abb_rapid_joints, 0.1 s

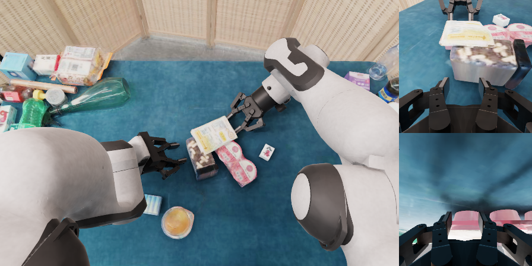R joints -2 60 5 -72 38 96 -5, 613 -76 30, -44 65 -62, -82 -57 0, 41. L joints -31 23 22 -142 -120 132 111, 488 90 45, 44 -65 -62, -83 -56 0, 45. Camera 229 -21 845, 39 6 -92, 11 -99 -2
T_ROB_R: MoveAbsJ [-2.2,59.7,4.5,-72.2,37.9,96.2,-4.9], vmax, fine, tool0;
T_ROB_R: g_MoveTo 40.8;
T_ROB_L: MoveAbsJ [-30.6,22.7,21.6,-142.2,-119.9,131.8,111.4], vmax, fine, tool0;
T_ROB_L: g_MoveTo 45.0;

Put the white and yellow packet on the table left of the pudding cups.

T_ROB_R: MoveAbsJ [-1.5,55.4,4.4,-77.2,38.2,98.2,-4.4], vmax, fine, tool0;
T_ROB_R: g_MoveTo 40.5;
T_ROB_L: MoveAbsJ [-31.0,23.1,21.3,-141.8,-120.1,132.4,111.3], vmax, fine, tool0;
